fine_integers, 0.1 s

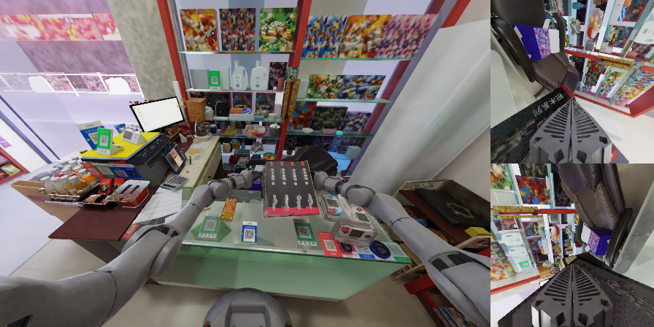R 728 -341 183, 85 35 -38, -41 0 -91, 0. L 732 -76 181, 66 -69 -28, 39 0 92, 0. Base. Camera 62 23 743, 81 0 -58, 0 -100 1
72838,-34114,18322,-15922,12487,-6628,0,73238,-7576,18131,16157,9361,3290,0,0,0,0

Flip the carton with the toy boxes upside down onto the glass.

73451,-34062,19119,-15725,12267,-6818,0,73851,-7542,18953,16076,9209,3474,0,0,0,-3
